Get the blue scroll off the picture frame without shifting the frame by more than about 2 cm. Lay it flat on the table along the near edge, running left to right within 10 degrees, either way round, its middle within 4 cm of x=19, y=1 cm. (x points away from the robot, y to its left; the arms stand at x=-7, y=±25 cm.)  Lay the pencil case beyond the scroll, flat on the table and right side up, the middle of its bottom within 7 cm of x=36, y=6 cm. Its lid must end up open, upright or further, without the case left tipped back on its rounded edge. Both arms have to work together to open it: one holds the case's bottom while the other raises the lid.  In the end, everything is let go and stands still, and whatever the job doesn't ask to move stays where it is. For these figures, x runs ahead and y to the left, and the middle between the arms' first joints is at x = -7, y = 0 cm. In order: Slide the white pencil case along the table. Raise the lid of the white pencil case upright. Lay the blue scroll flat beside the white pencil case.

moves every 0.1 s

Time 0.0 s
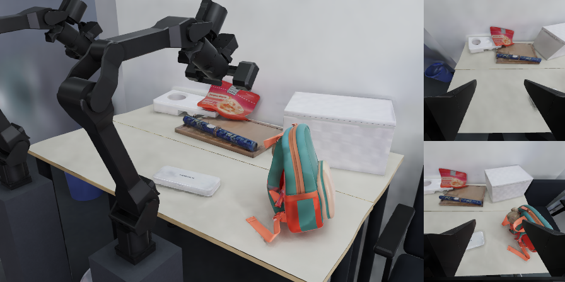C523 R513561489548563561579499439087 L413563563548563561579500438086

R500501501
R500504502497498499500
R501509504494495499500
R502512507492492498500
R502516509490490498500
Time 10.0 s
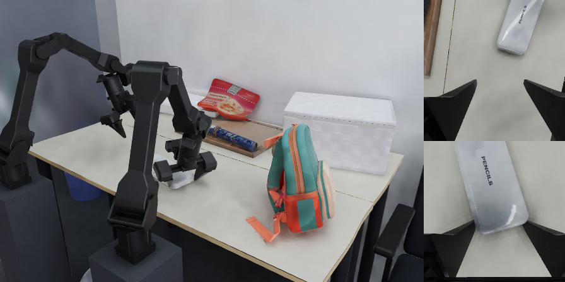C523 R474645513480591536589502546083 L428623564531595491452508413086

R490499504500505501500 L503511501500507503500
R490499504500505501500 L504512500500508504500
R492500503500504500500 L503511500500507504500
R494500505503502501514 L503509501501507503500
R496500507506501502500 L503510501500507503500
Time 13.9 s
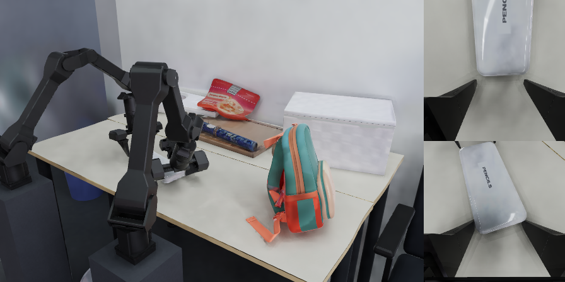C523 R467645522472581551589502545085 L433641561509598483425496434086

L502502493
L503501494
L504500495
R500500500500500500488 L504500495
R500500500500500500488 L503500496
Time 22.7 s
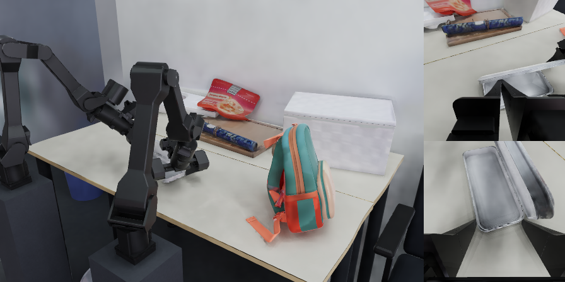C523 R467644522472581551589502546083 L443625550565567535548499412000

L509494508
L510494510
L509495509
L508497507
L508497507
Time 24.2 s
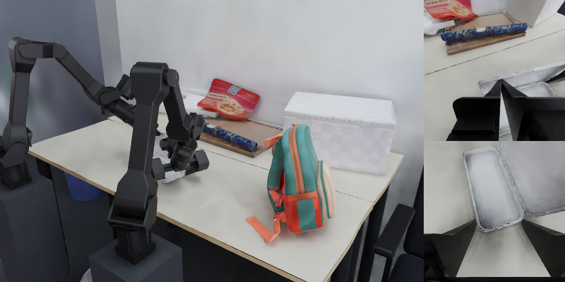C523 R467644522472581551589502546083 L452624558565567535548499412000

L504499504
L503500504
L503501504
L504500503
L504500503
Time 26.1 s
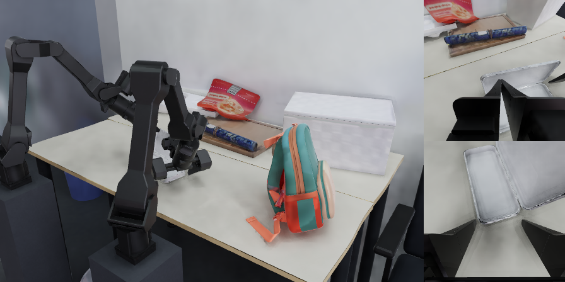C523 R470643519473582551589502545085 L451620559565567535548499412000

R510496489499500499486 L492493496
R509495490499500498486 L492493497
R508496491499501498495 L493494497
R507497492499501499506 L494494497
R507496493 L495495498
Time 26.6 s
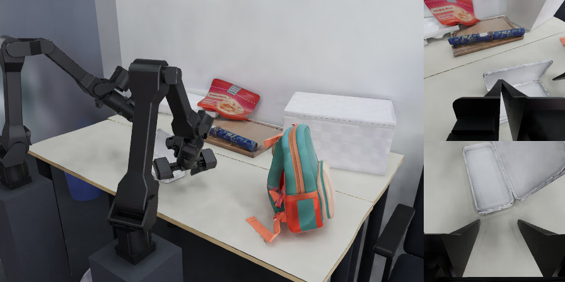C523 R474640515475583550590501544070 L448616558566567535548499412000

R506496494 L495495499
R505497494500500499500 L495497498
R504498495 L496496498
R503499496 L497497499
R503499496499500499488 L498498499
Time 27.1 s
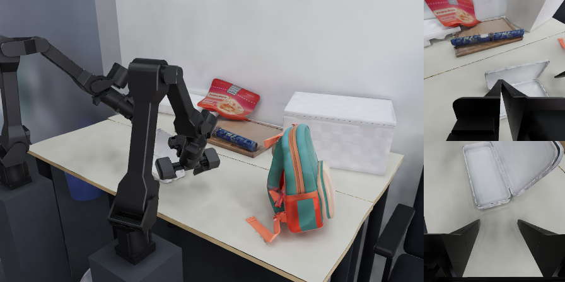C523 R476639513475583550590500544066 L446614557566567535548499412000

R504498496499501499488 L497498500
R504498497 L497498499
R503498496500500499505 L498498499
R503498497 L498498499
R503499496 L497497500
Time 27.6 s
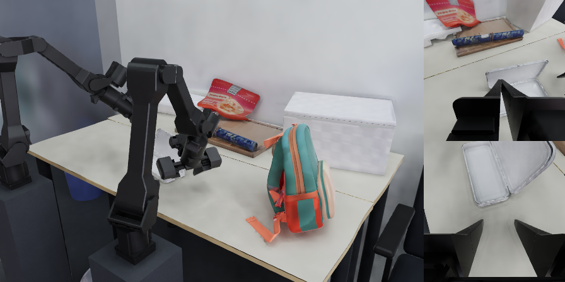C523 R477638511477584550590499544057 L445613557565567535548499412000

R503499497499501499500 L498496500
R503499497 L497497500
R503498497 L498497500
R503499496 L498498500
R504498496500500499500 L498498499
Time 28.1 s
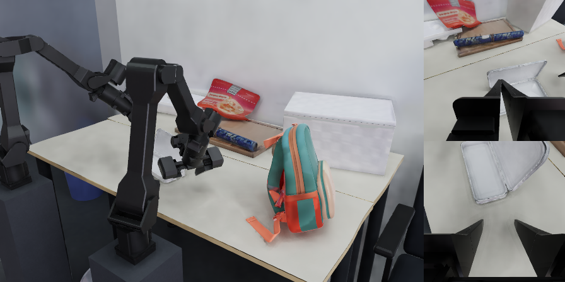C523 R479637509478584549590499543057 L444611557566567535548499412000

R503498497 L497497500
R502499497 L498498500
L499499500
R500501498
hold
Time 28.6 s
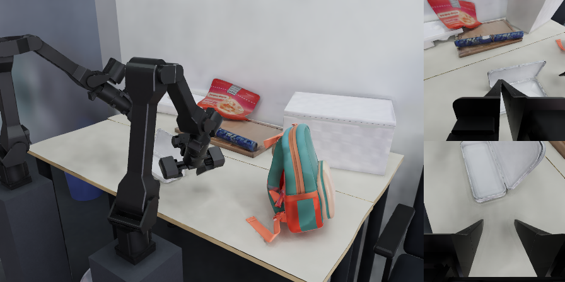C523 R480637508478584549590498543057 L443610557566567535548499412000

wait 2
R502500503500500499500
R507497511502499497500
R514495520503498495500
R519492529505497494500
R525490538507496492500
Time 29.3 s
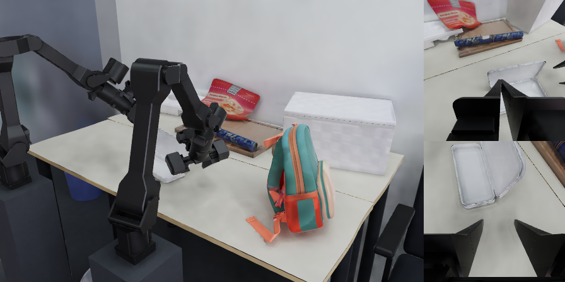C523 R486635518482583553588490546057 L443610557566567535548499412000

R529489544508495490500
R533488548508494488500
R536488550508494487500
R538487551508494487500
R538488550508494486500
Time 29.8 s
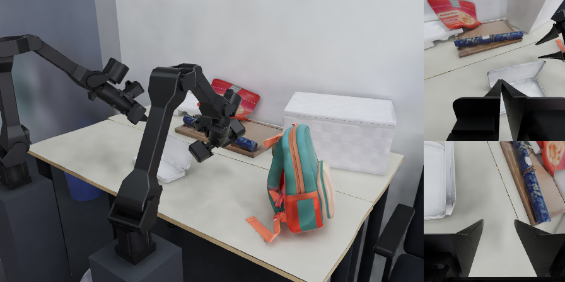C523 R503629542493577563578465552057 L443610557566567535548499412000

R538489547509495486500
R537490544508495486500
R535491540507495486500
R533492534506496487500
R528494530506496488500
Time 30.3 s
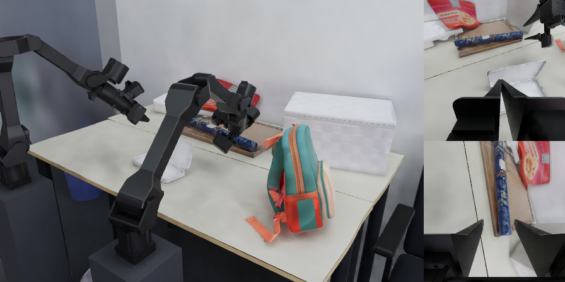C523 R521626563504569572562441552057 L443610557566567535548499412000

R524494524505497489500
R519495519504498491500
R514496513503499494500
R508498507502499496500
R503499503
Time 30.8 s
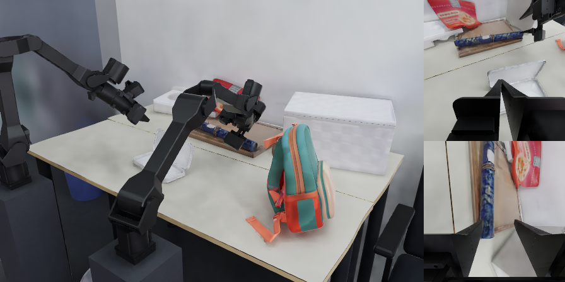C523 R528624570510564576553432550057 L443610557566567535548499412000

hold
hold
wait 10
R498504503500500500496 L497496501499500501517
R494508507 L494492501499500503517
R492510509 L493491501498500503513
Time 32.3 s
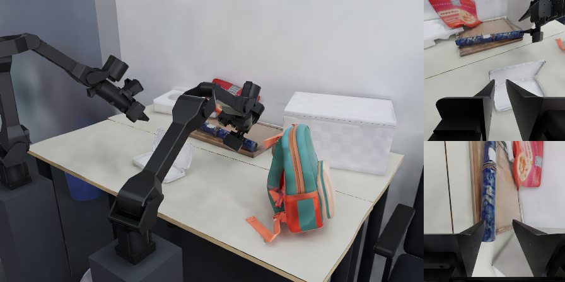C523 R527626571510564576553432551052 L442609557564569534548499412018

R492509510 L493490500499501503500
R493509509 L493490500499501503500
R493508507500501500500 L494492500
R493508507 L495492500498501502509
R493508509 L494492500498501502509
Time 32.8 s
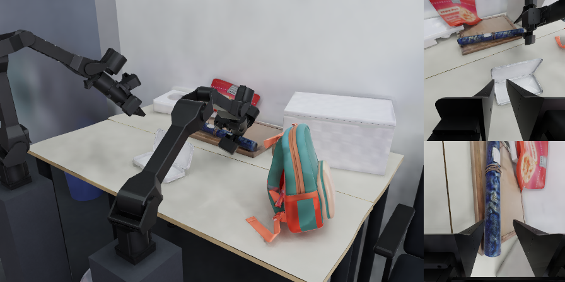C523 R523631575511564576553432550053 L439604558561572532547499412024

R493509509 L493490500499501503500
R496509508 L494492500499501503504
R498507508 L494492500499501502500
R500506508500501500495 L494491500499500502509
R500508507499501501495 L494492500498501503505
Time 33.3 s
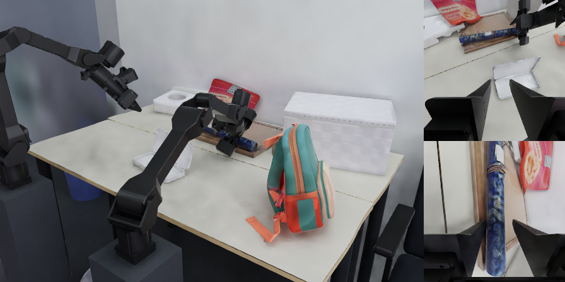C523 R522635580511564576553432550048 L436600558559576529546499411035

R498506504500500500486 L494491500498501503508
R498503501500500500491 L493491500499501502505
R499503499500500500460 L494491500499501502509
R499501500500500500466 L494491500499501502506
R499501499500500500472 L494491500499501503509
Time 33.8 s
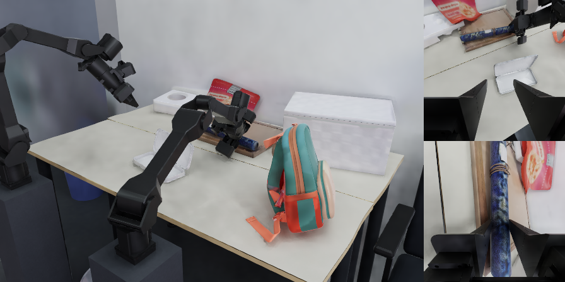C523 R522636580512564576553432550028 L433595558556579527545499411048

R499500500500500500473 L493491501499500502505
R499496497503500498472 L493491500499500502509
R497490495506500496490 L493491501499501503506
R495488494508500494490 L494490500498501503511
R495483495510500492490 L494491499498501503507
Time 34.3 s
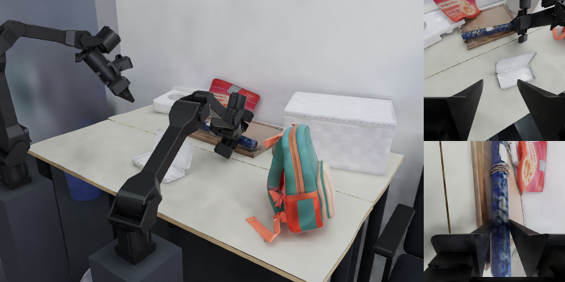C523 R520634578515558580549425545028 L429591558552582524544499410064

R496486496509500493490 L495493500
R497486496509501493490 L495493500499501502506
R496486495510501492490 L494492500499501503506
R497488496509500493490 L495493500
R497486496509500492490 L495493500499501502507
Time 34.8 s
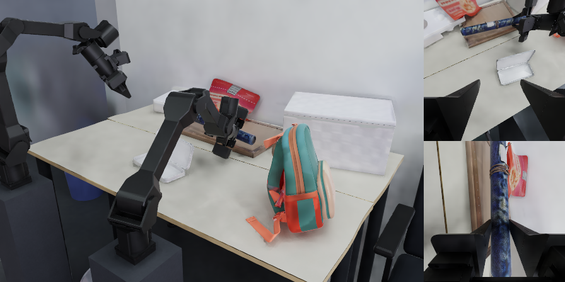C523 R518628576522543588539414532028 L427587559549584522543499410074

R495485495510500492490 L494492500498501502507
R496487496509501493490 L495493500
R496486497509501493490 L496494500499500502504
R497485496510501492490 L495493500499501503500
R497489497507500494490 L496495500
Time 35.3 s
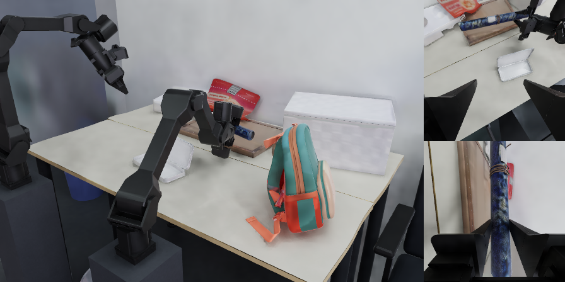C523 R517623574527526593528406518028 L424583559546586520542498409085

R498495499503499498490
R499498500
R500498500
R500497501
R500498501
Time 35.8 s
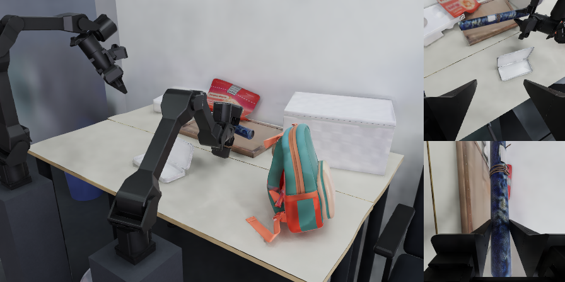C523 R517622574527524593526405517028 L424583559546586520541499409085

R500498500
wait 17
R499499499
R496495496
R492490489499499501490
R487486484498498501490
R483482478498497501490
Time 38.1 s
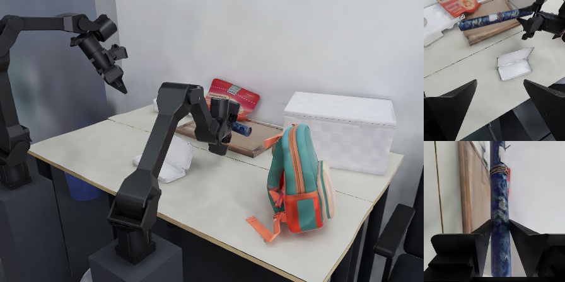C523 R513617569525526593527406519028 L424583559546586519541498409085

R479482472498497502490
R475481466498496502490
R473482461498496502490
R470483456498496503490
R469487451498496503490
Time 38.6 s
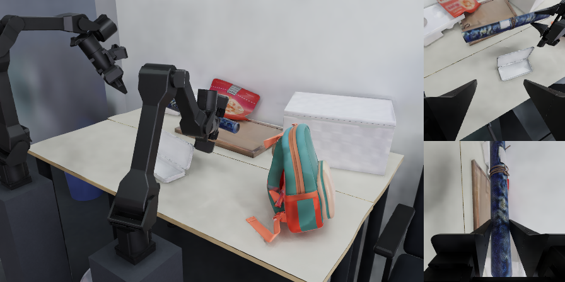C523 R500608550518530594529407524028 L424583559546586519541498409085

R468491448498495503490
R468495445498495502490
R468499445498495502490
R469504445497496503490
R471508447497496503490
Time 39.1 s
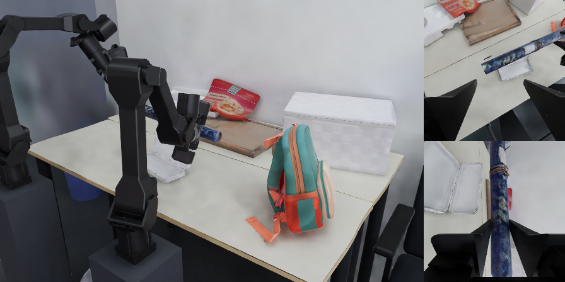C523 R484605523510533594531410529028 L424583559546586519541498409085

R474512450498496503490
R476513456498496502490
R480513462498497502490
R484512469
R488509477499498501490
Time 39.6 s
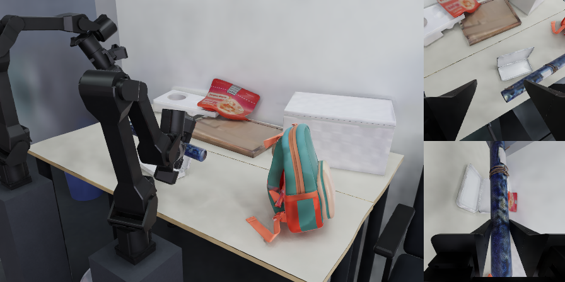C523 R474611503504536593533411533028 L424583559546586519541498409085

R493506487
R497503495
hold
hold
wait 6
R499505498498500501490
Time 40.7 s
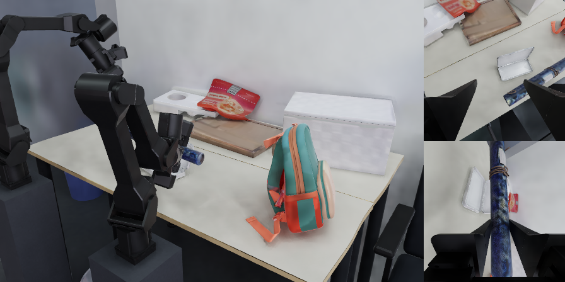C523 R473612501503537593533412534028 L424583559546586519541498409085

R498511495496500502490
R496514494495500503490
R496515494495500503490
R497513495496500502490
R497513495496499502490
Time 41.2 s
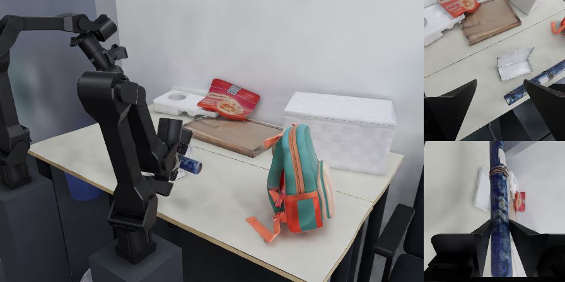C523 R471618498501544590536416540028 L424583559546586519541498409085

R497514495496500502490
R496514494495500502490
R496514494495500502490
R496514494495499503490
R496514495495499503490
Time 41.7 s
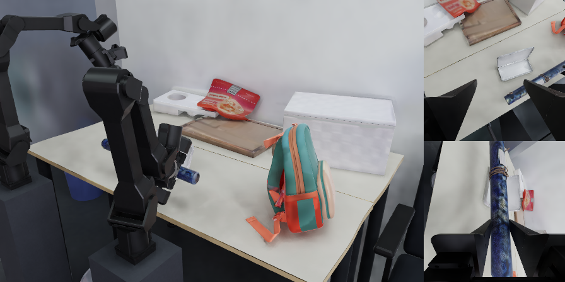C523 R469625495499551586539421547028 L424583559546586519541498409085

R497511496496500502490
R498511496496500502490
R498513496495500502490
R497514496494499503490
R497512497495499503490
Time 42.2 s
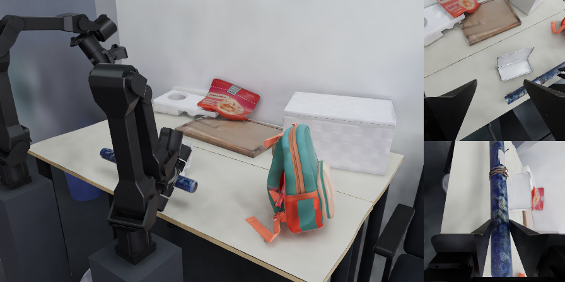C523 R468631493496557582541426554028 L424583559546586519541498409085

R499510497496500502490
R498509498496500502490
R499506499
R499505499498500501490
R499506499497500501490
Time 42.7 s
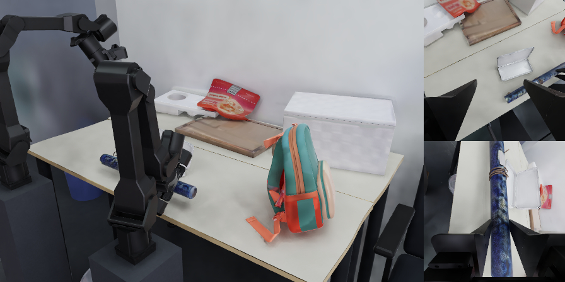C523 R468634492495562579543431557028 L424583559546586519541498409085

R499507499496500502490
R499507500496500502490
R500506499497500501490
R499504500498499501490
R500505499498500501490
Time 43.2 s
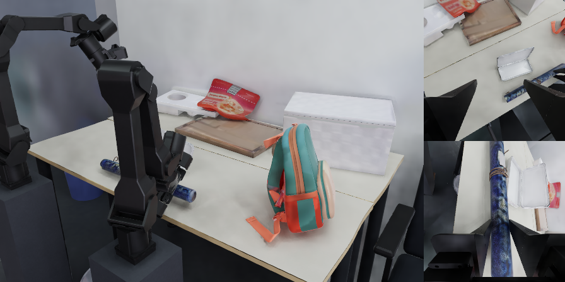C523 R467637492493566575545435561028 L424583559546586519541498409085

R500504500498500501490
R499504500498500501490
R500504500497500501490
R500505500497500502490
R500506499497500501490
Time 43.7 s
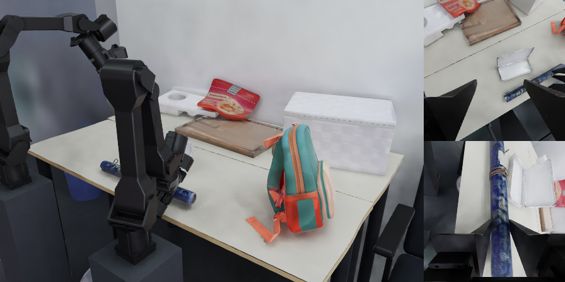C523 R467639492492568573547438563028 L424583559546586519541498409085

R499506499497500501490
R499506499497500501490
R499506498497499501490
R499505498497500501490
R499502500
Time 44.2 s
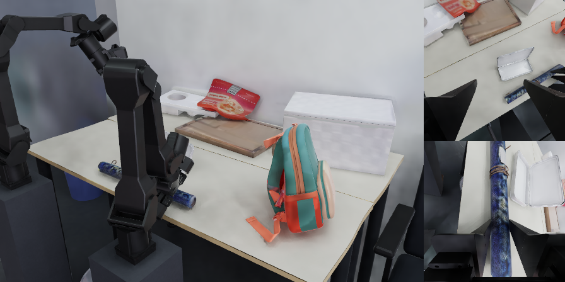C523 R467641492490571570548441566028 L424583559546586519541498409085

hold
hold
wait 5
R501500500500500500514
R501500500500499500507
R501499501500500500519
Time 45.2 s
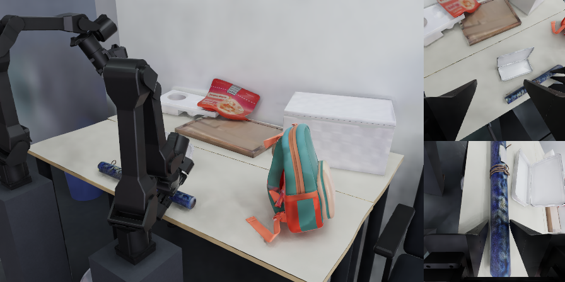C523 R467641491490571569547442566039 L424583559546586519541498409085

R501498502501500500509
R502494498500500500512
R503489495
R502492496
R501491497500500500505
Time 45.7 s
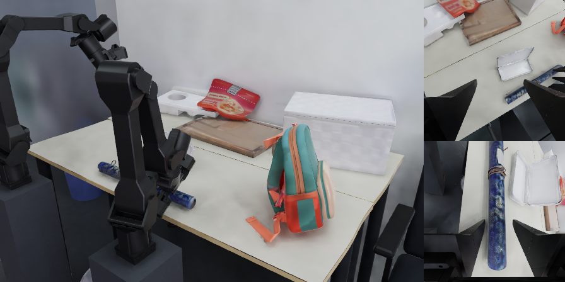C523 R468638490490572569547442566052 L424583559546586519541498409085

R500487497501499500505
R501488496
R501487497501500500508
R501486497500500500508
R501485497
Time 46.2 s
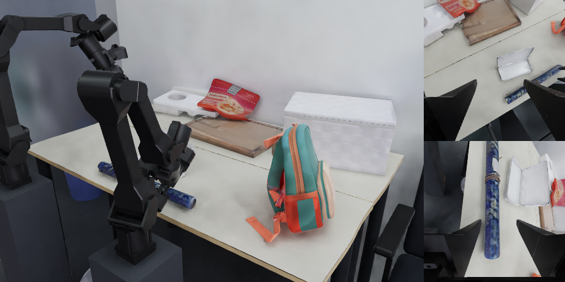C523 R468632488490571569547442566065 L424583559546586519541498409085

R502485497
R502484497
R501491498
R500496499
hold
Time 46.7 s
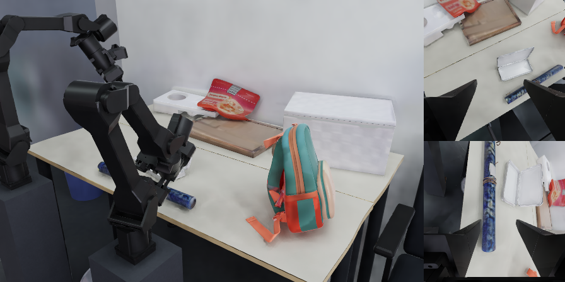C523 R468627487490571569547442566064 L424583559546586519541498409085

hold
hold
hold
hold
hold
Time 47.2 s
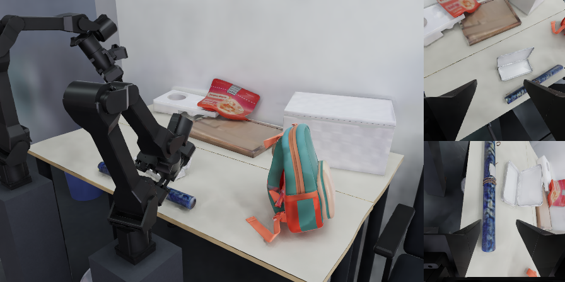C523 R468627487490571569547442566064 L424583559546586519541498409085

hold
hold
hold
hold
hold
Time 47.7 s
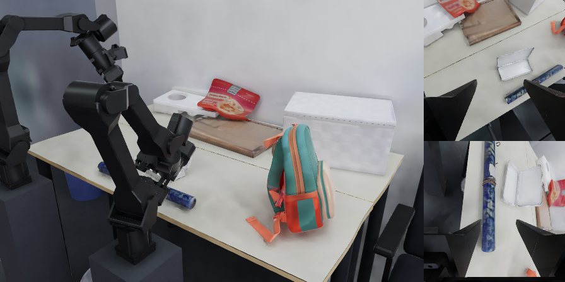C523 R468627487490571569547442566064 L424583559546586519541498409085

hold
hold
hold
hold
hold
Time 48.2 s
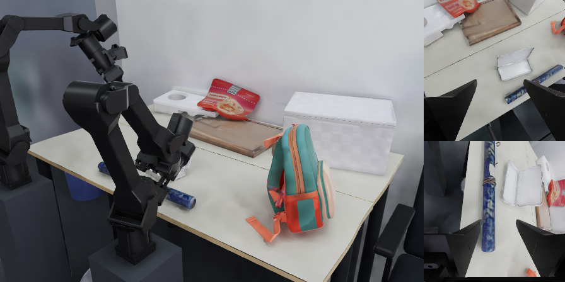C523 R468627487490571569547442566064 L424583559546586519541498409085

done
